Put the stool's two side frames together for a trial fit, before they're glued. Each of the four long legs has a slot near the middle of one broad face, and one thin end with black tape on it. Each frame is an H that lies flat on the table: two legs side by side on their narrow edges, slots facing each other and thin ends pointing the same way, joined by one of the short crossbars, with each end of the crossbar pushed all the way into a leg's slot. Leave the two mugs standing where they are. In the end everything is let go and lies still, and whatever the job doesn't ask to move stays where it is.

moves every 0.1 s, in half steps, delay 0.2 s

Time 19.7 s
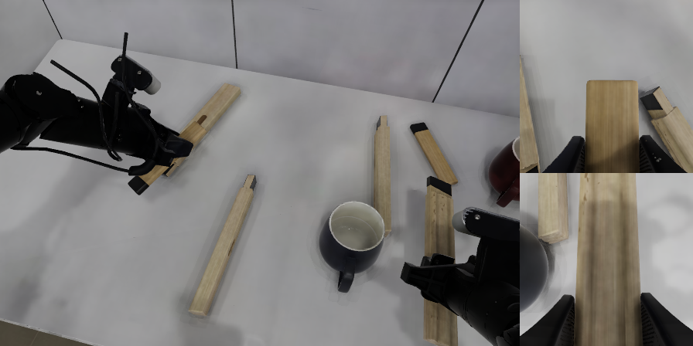C556 R555634299501579561596516478034 L468626346561572533565479427028

R443438476513492546490 L549486419506536485490
R440440481513492546490 L547486420506536485490
R437446488510492545490 L544486423506536485490
R437452491508492547490 L542486424506536485490
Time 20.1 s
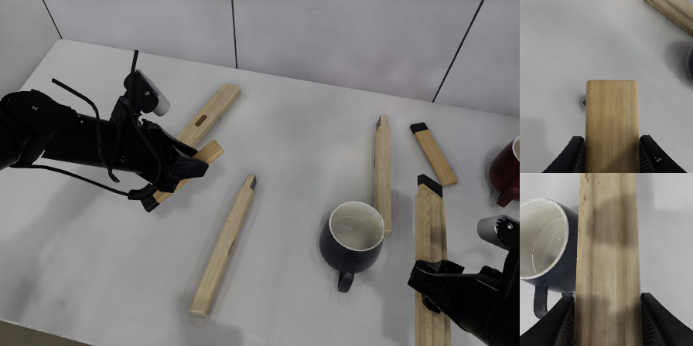C556 R548625294480574565590540481034 L476624335572565524549478416028

R438458498506494546490 L539488427506536485490
R437460503503494546490 L538488428506536485490
R439470509497492545490 L534488430505536484490
R438478515493492546490 L534486433505536484490
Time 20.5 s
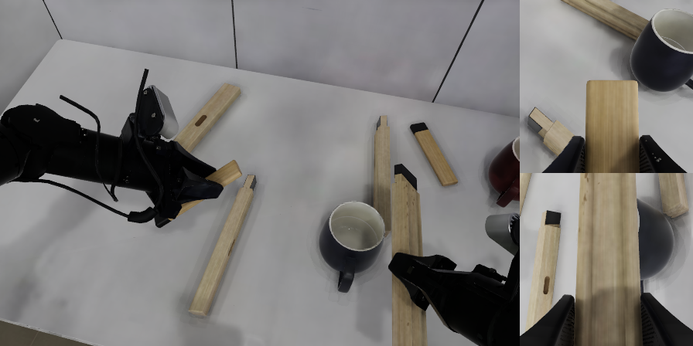C556 R538619294461564567576563485034 L482621325580559513530479407028

R437480523490490546490 L531486435505536484490
R436478529487488545490 L531490438505536484490
R436478535489486544490 L530494444505534486490
R439480535489484541490 L528496451503530488490
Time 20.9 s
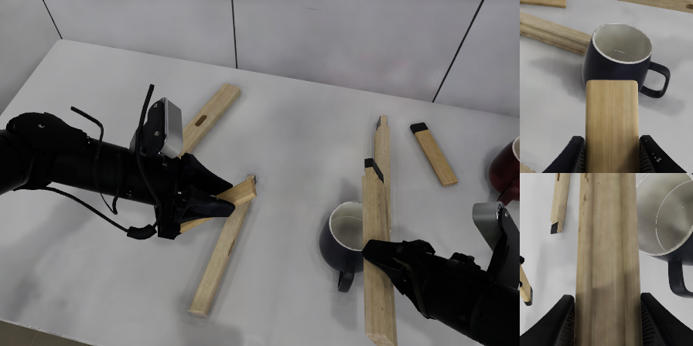C556 R529617297445555563559579482034 L488618317586551500511482402028

R453482524495486532490 L522500463501522492490
R460480521498486527490 L522498476498516494490
R463480518500486523490 L523498484498510497490
R465480517499486521490 L524496489498508497490
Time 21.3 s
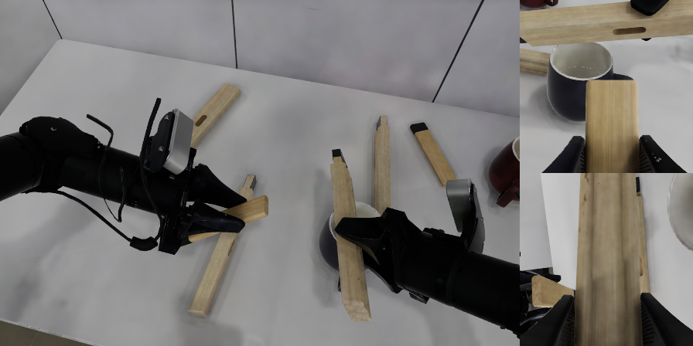C556 R521617303432548556543587477034 L491617311588546490496485401028

R468480515500488520490 L520498490496506498490
R473480511501490517490 L517500492
R479480506503492513490 L514502492
R479480506504490512490 L514502495
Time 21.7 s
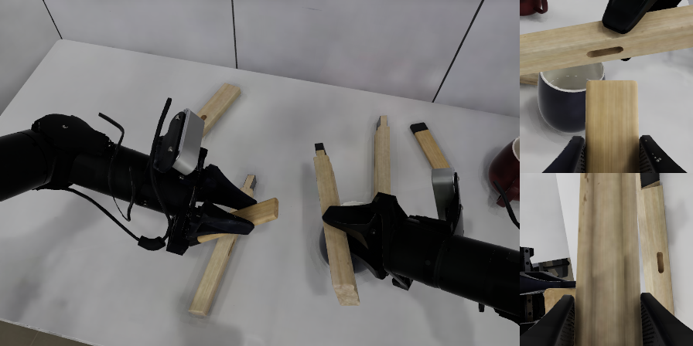C556 R517617307426543552535591476034 L494616310589544487493486401028

R478480504504490512490 L515502496
R476478506503490513490 L516502498
R478478504503490513490 L514502499
R481478502505490509490 L512502499
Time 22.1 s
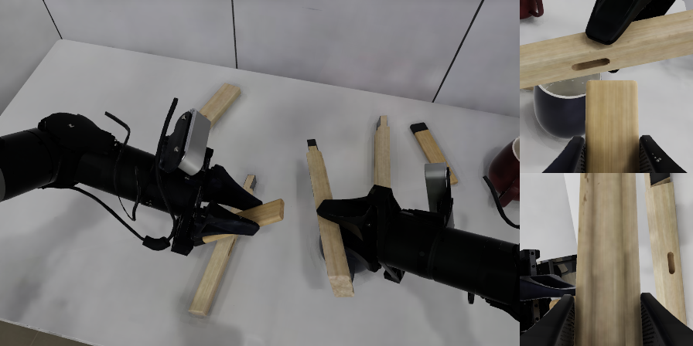C556 R516617309423540551531592476034 L496615310589544486491486401028

R485480497506492508490 L507504499
R488480494505494506490 L506504498
R487480493505494506490 L505506496
R488482491504492505490 L505504496
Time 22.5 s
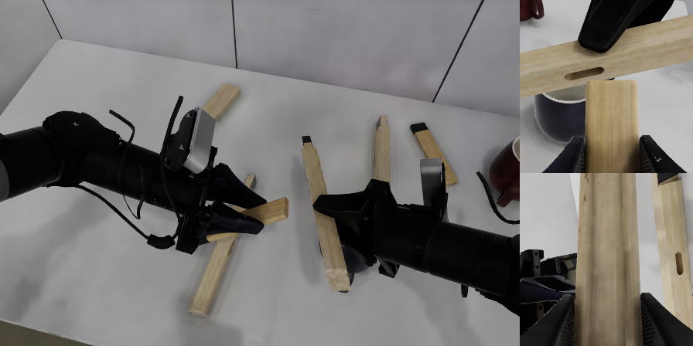C556 R515617310422538550529593476034 L497615310589544486491486401028

R488482491504492505490 L505504496
R489484493502494503490 L503504498
R494490495
R496494498
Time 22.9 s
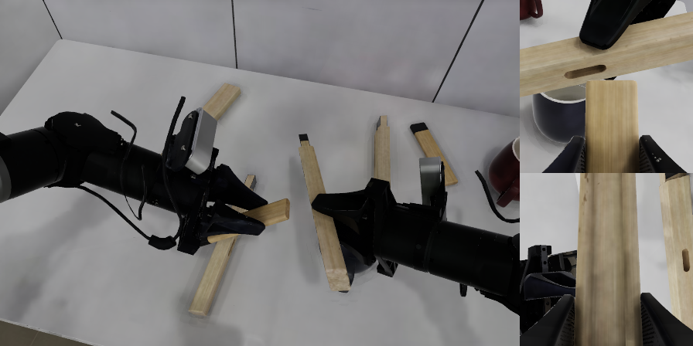C556 R514615310420536549528593477034 L497615310589544486491485401028

R499496498
hold
hold
hold
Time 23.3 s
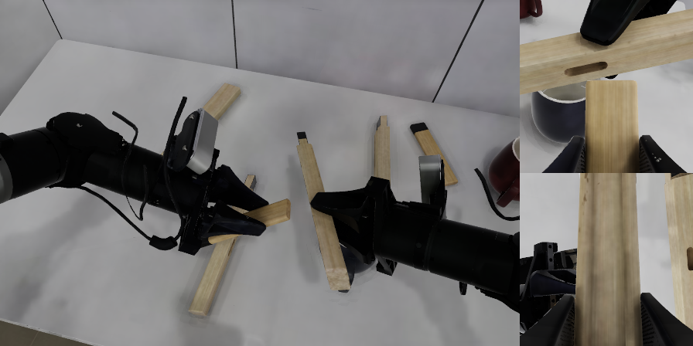C556 R514614310420535548527594477034 L498616310589544485492484402028

hold
L508512501500502503490
L518524504498504504490
L522520506
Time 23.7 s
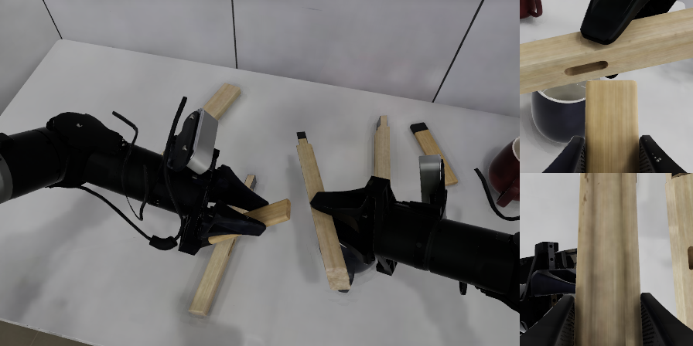C556 R513614310420535548527594477034 L498616310588544485492484402028

L521508507
L521496507
L521492507
L521492507
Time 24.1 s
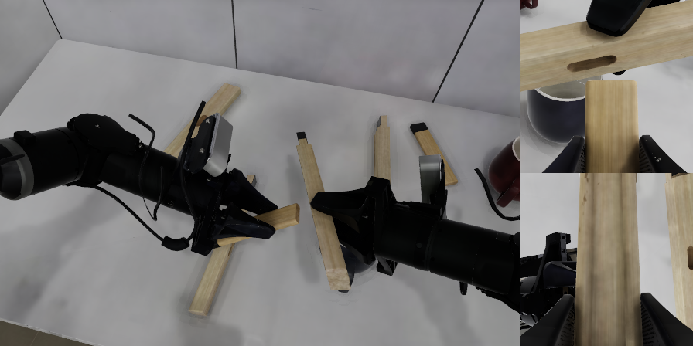C556 R513614310420535548527593477034 L501619310587546483490483402028

L518492507
L514498505
L510504503
L510504503
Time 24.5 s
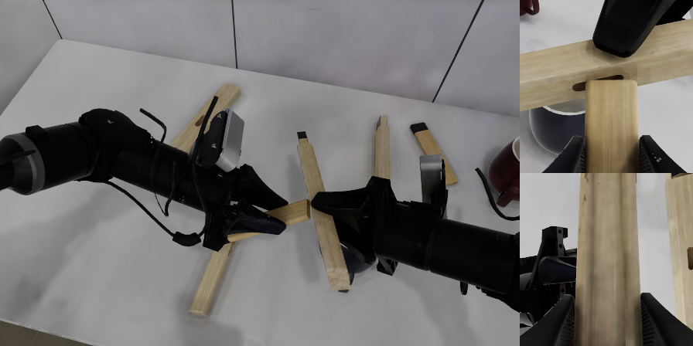C556 R514614310420535549527594477034 L504618311587546483490483402028

L508504501
L507506502
L507508502
L508510501
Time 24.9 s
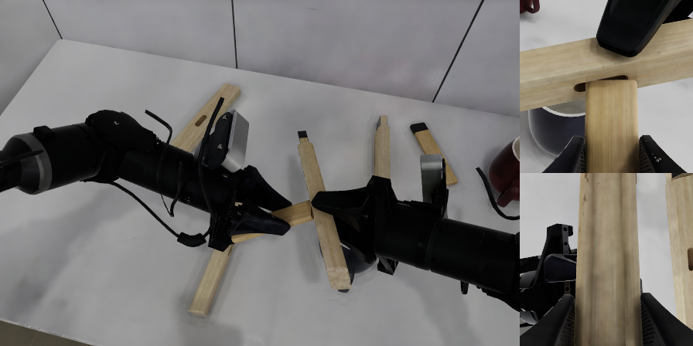C556 R514614310420535549527594477034 L505619311587546483491482402028

R496500498 L508512501
R495500496 L506510505
R495498496 L505510509
R494498495 L503510513
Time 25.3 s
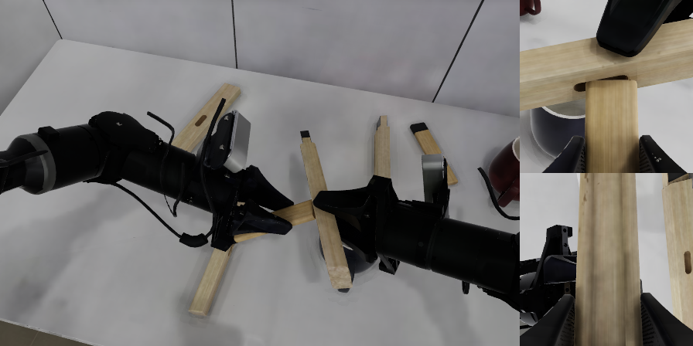C556 R514615310421536549528593477034 L506620312588545484491483402028

R492498493 L501510517
R492496493 L499512521
R491496492 L497512525
R491496492 L496510521
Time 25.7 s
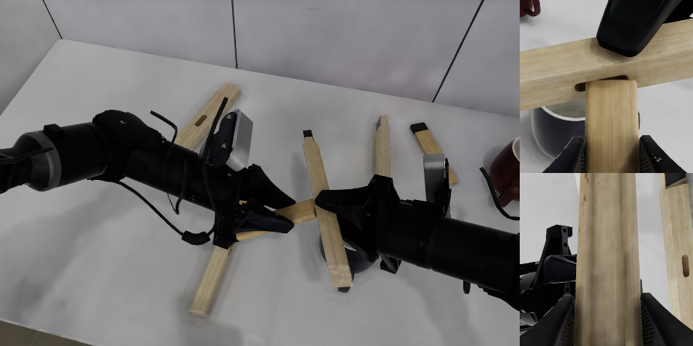C556 R515615311422536550528593477034 L506620313588545483489483402028

R491496492 L496510518
R491496492501496504490 L497510515
R491496492 L497510515
R491496492 L497510515
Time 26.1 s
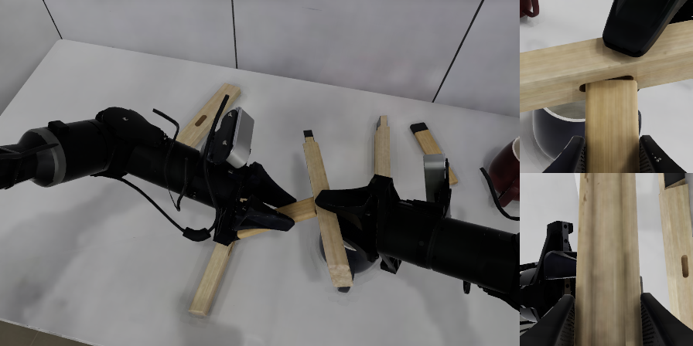C556 R515615311422536550528593477034 L507620313588544481488482402028

R491496492 L497510515
R492496493 L495510516
R492496493 L495510516
R492498493 L498506520505500509490
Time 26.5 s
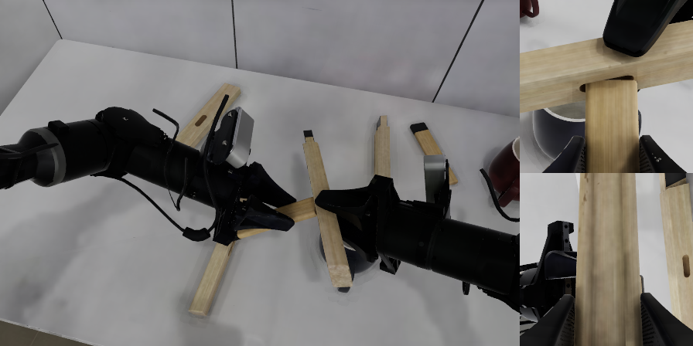C556 R515615311422536551528593477034 L507620313588544481488482402028

R492498493 L499502521504502515490
R492498493 L501500524503502518490
R492498493 L503498523502502519490
R492500493 L505496519502500522490
R494500492 L508494514500498523490
